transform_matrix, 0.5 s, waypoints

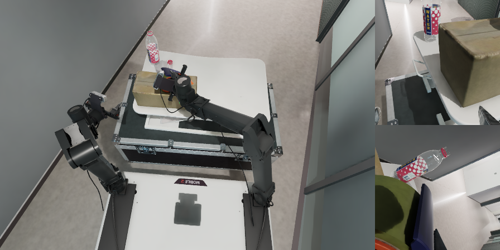R 443 116 237, 87 44 -22, 40 -38 84, 15. L 360 389 118, 91 -35 -22, -35 -94 2, 87. Camera -187 5 935, 48 3 -88, 8 -100 1
right matrix: -0.285 0.398 0.872 0.443 0.815 -0.379 0.439 0.116 0.505 0.836 -0.216 0.237; gripper: 0.015
left matrix: 0.209 -0.351 0.913 0.360 -0.060 -0.936 -0.346 0.389 0.976 0.017 -0.216 0.118; gripper: 0.087

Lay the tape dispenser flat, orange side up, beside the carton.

right matrix: 0.090 0.771 0.631 0.427 0.916 -0.313 0.252 0.027 0.391 0.555 -0.734 0.229; gripper: 0.000
left matrix: 0.211 -0.350 0.913 0.360 -0.059 -0.937 -0.345 0.389 0.976 0.019 -0.218 0.118
